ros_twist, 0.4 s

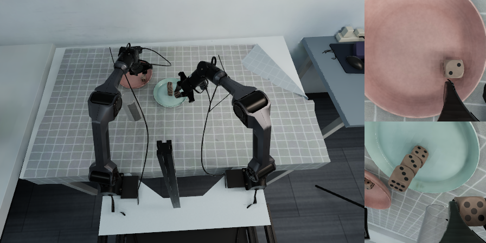R 376 5 107, 8 54 -84, -91 -31 -28, 25. L 530 195 87, 35 -2 -94, 3 -100 3, 34. Camera -196 -7 937, 46 0 -89, -4 -100 -2

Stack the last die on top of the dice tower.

right_twist: {linear: {x: 0.071, y: -0.021, z: 0.014}, angular: {x: 0.49, y: 0.33, z: -0.39}}
right_gripper: {position: 0.000}
left_twist: {linear: {x: 0.000, y: 0.000, z: 0.000}, angular: {x: 0.00, y: 0.00, z: 0.00}}
left_gripper: {position: 0.034}
